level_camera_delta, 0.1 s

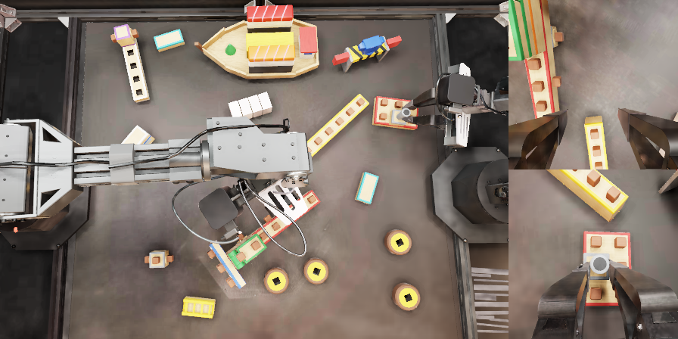R 323 639 202, -64 76 10, 8 -7 99, 16. L 14 576 42, -15 98 -11, -58 0 81, 51. Camera 697, 0 99 13, 100 0 0

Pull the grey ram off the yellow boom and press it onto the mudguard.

R501499499499500500519 L500500500500500500501
